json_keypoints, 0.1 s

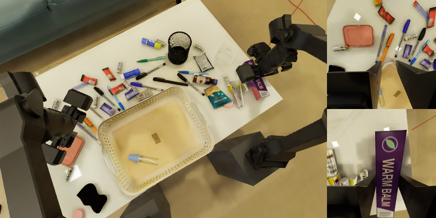R 255 -398 22, 0 0 -100, -22 -97 0, 30. L 371 238 142, 11 1 -99, 61 -79 6, 26. Camera 178 60 651, 22 -13 -97, -50 -86 0
{"right": {"points": [255.1, -398.8, 141.5, 260.2, -373.8, 21.6, 249.0, -422.7, 21.4]}, "left": {"points": [357.8, 236.9, 261.3, 385.1, 220.1, 143.3, 357.0, 256.7, 140.7]}}

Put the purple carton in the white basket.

{"right": {"points": [254.7, -398.6, 141.5, 258.9, -378.6, 21.6, 249.9, -417.7, 21.5]}, "left": {"points": [407.4, 263.4, 228.2, 426.2, 246.5, 108.8, 404.9, 284.6, 108.1]}}
